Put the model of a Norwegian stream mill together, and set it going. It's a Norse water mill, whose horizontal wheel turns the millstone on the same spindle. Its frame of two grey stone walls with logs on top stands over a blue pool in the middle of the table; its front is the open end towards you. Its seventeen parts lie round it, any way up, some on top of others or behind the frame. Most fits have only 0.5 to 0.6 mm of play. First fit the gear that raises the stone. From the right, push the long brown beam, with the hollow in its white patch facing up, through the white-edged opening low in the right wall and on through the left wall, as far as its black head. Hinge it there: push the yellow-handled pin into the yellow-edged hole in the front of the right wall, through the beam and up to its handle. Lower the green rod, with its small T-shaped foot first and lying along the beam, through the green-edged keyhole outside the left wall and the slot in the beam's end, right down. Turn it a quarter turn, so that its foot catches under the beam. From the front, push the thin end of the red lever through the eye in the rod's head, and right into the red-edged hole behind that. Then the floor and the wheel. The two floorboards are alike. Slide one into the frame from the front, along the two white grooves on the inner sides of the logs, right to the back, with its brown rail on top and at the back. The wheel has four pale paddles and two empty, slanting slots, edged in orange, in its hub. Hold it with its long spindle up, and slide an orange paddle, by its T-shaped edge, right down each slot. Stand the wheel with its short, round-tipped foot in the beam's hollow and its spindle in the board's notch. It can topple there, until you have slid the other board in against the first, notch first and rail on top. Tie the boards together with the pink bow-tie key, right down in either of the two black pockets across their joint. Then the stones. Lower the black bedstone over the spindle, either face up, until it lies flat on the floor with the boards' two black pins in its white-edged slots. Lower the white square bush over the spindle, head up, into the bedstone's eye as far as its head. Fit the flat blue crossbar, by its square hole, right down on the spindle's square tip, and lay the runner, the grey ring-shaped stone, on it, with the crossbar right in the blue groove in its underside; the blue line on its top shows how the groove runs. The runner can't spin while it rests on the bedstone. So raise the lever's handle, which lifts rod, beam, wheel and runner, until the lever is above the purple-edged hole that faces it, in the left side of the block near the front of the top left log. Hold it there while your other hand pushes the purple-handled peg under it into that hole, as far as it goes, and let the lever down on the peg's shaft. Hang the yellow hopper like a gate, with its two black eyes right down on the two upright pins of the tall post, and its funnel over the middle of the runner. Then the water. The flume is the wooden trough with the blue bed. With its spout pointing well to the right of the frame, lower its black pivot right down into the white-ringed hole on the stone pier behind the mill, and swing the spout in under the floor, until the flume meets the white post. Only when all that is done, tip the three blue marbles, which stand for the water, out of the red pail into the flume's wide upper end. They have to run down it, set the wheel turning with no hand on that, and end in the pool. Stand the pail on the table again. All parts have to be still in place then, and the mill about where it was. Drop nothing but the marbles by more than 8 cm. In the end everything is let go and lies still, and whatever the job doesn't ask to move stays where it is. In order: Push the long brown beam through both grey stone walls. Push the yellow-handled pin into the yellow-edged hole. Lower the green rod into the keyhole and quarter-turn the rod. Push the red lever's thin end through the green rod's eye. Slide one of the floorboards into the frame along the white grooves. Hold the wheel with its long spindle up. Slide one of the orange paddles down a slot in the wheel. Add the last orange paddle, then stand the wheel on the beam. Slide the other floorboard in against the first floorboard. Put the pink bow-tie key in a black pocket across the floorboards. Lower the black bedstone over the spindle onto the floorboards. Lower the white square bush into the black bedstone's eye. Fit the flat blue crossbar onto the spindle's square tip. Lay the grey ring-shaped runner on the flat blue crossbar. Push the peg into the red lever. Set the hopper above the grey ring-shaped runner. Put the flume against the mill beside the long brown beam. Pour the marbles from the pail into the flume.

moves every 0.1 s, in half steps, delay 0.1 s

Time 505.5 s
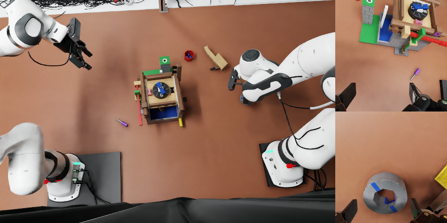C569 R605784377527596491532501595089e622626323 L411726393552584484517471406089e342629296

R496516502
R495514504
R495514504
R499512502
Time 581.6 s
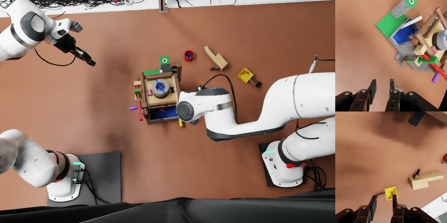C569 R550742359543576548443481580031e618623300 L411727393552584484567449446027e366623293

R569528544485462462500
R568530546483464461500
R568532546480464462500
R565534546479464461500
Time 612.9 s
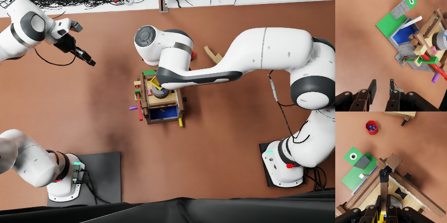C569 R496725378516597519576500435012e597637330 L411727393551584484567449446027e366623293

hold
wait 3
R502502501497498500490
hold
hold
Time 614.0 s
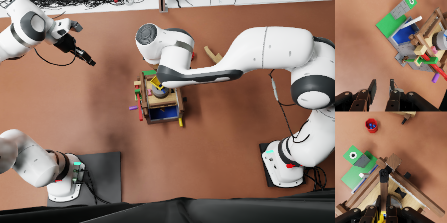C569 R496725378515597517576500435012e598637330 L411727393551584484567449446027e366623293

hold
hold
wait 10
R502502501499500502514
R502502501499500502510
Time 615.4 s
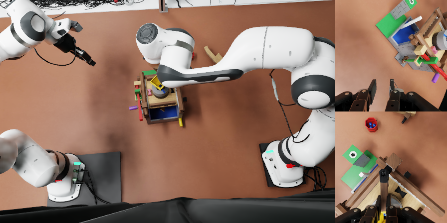C569 R495725378514598517576500435012e598637330 L411727393551584484567449446027e366623293

R502502501500500500510
R494494498
R485486494
R483484493
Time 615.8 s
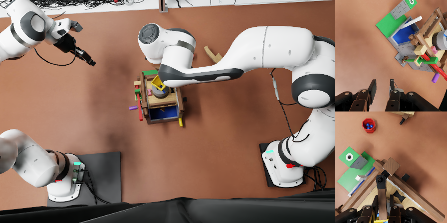C569 R498727379516597516576499435022e598637330 L411727393551584484567449446027e366623293

R487486494
R491488496
R494492498
R497496500
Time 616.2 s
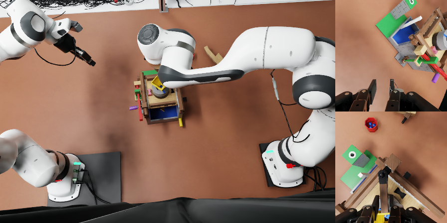C569 R496725378514598517577500436022e598637330 L411727393551584484567449446027e366623293

R497482498
R496466495
R494444491498500499500
R496430488497498498500
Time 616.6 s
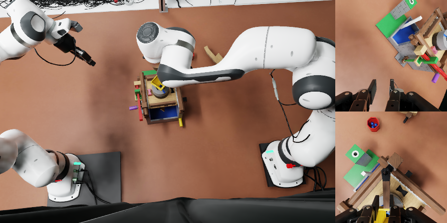C569 R494723378513598517576502435022e598636329 L411727393551584484567449446027e366623293

R507422490492482497500
R517420493488466499500
R542440510486456500500
R566462525486452500500
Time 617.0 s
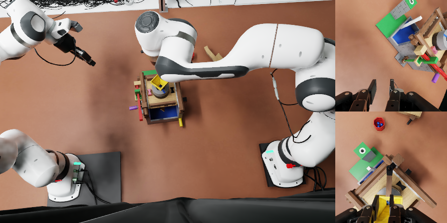C569 R493711377509598515583501444022e600635327 L411727393551584484567449446027e366623293

R585490536486450500500
R593514539487448501500
R591528537489448505500
R591536535491448506500
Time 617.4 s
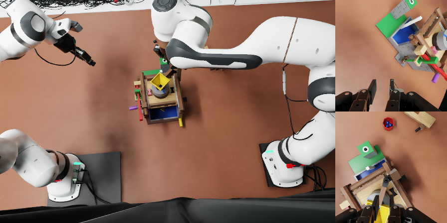C569 R502707382504600508594499467022e607631325 L411727393551584484567449446027e366623293

R590538532493448507500
R590538532494448508500
R589538533496448509500
R589540536498448510500
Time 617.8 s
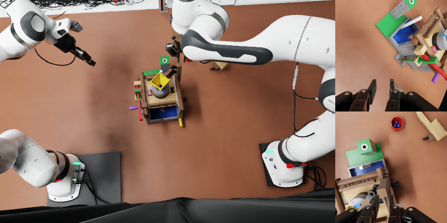C569 R513712388498600502600502493022e614627322 L411727393551584484567449446027e366623293

R588540535498448513500
R586542534498446513500
R586542534499446512500
R585542533501448513500
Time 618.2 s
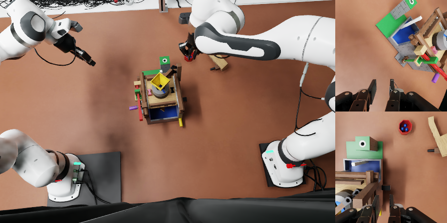C569 R524717395491600497597510520022e618625319 L411727393551584484567449446027e366623293

R580544532501448513500
R579544531501448516500
R577544533501448516500
R576544531503448517500
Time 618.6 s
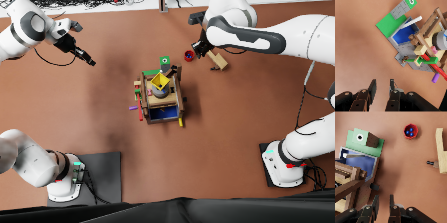C569 R535723401484598492587517545022e621625318 L411727393551584484567449446027e366623293

R575546533504448515500
R573546532506448516500
R570548532505448518500
R567550533505448518500
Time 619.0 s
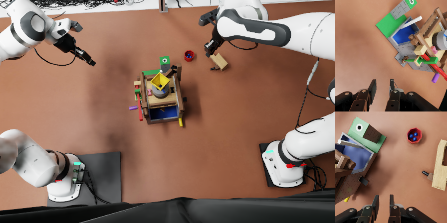C569 R546729406478597488570524567022e623625320 L411727393551584484567449446027e366623293

R566554534506450519500
R564556538505450521500
R562558537507450522500
R561560538507450522500
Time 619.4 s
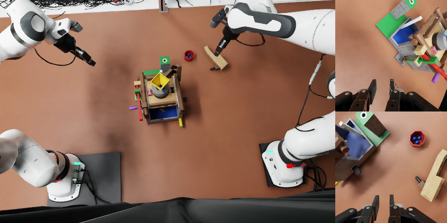C569 R557734412472594484548529583022e625625323 L411727393551584484567449446027e366623293

R559560537507450522500
R559562537508450523500
R557560538508450523500
R556560539507450525500
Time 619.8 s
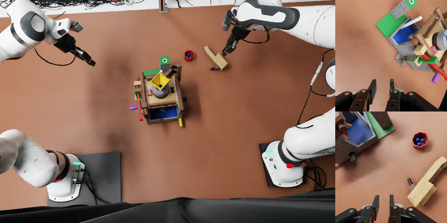C569 R567742417466592479522529593022e627627330 L411727393551584484567449446027e366623293

R553558540509450526500
R551560539508450527500
R550560537508452527500
R549562535508452527500
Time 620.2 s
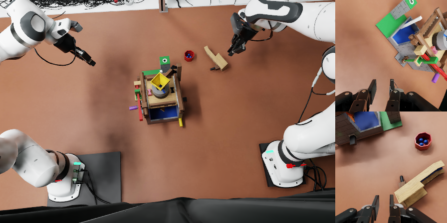C569 R576750423460589477496524597022e629631338 L411727393551584484567449446027e366623293

R544564531506452529500
R541566529506452529500
R524550522504464522500
R516550516504468522500
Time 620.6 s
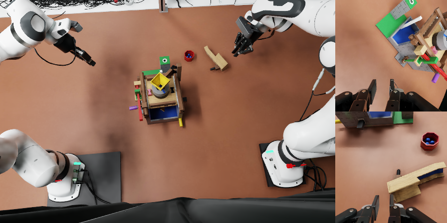C569 R584759427455585472472516595022e633636347 L411727393551584484567449446027e366623293

R507548510504470522500
R505546506504470522500
R502536504501478516500
R493530500501482516500
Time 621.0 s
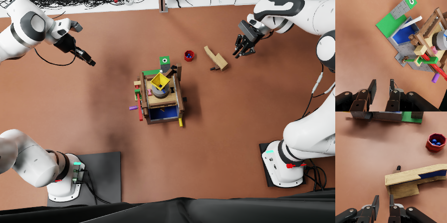C569 R587766429452582470458509590022e635640353 L411727393551584484567449446027e366623293

R485524494500482514500
R481522492500484514500
R484520491501486513500
R486520492499486512500
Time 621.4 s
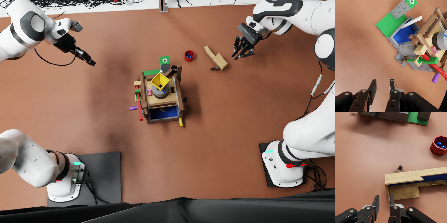C569 R587770429451581468451505587022e636643356 L411727393551584484567449446027e366623293

R489520492499488512500
R487520494499488512500
R487518494500490510500
R491512496499492509500
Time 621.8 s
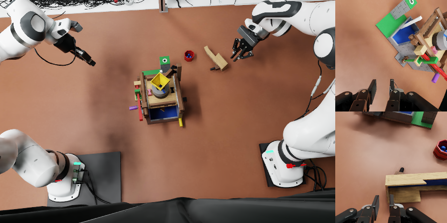C569 R586773428449579466446502584022e636645358 L411727393551584484567449446027e366623293

R492508497498496506500
R493504500498496506500
R494504498
R494504498
